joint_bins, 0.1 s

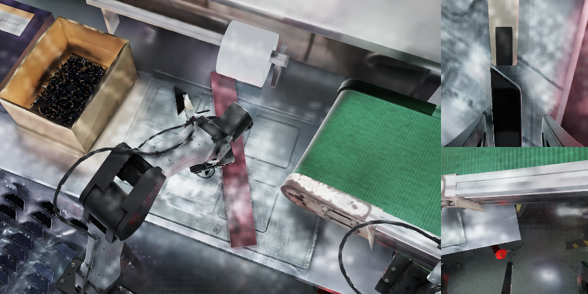R joints -13 77 99 -84 -6 -11, 276 -275 316, 49 0 -87, 0 -100 0, 98. L joints -10 114 73 -41 -13 -56, 383 200 14, 17 20 -97, 73 -68 -1, 43. Camera 15 -51 1154, 33 19 -92, 50 -86 0

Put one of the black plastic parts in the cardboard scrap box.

128 128 128 128 128 128 255 128 128 128 128 128 128 110
